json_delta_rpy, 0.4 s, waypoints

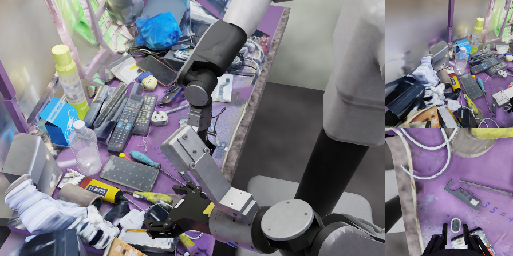R 373 118 22, -1 6 -100, 99 -16 -1, 26. L 357 428 289, 74 -31 -59, -38 -92 1, 70. Camera 233 707 818, 17 -65 -74, -97 -25 -1

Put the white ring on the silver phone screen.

{"right": {"position": {"x": 2.9, "y": -1.3, "z": -7.8}, "rotation": {"roll": -0.3, "pitch": -0.5, "yaw": 0.1}}}
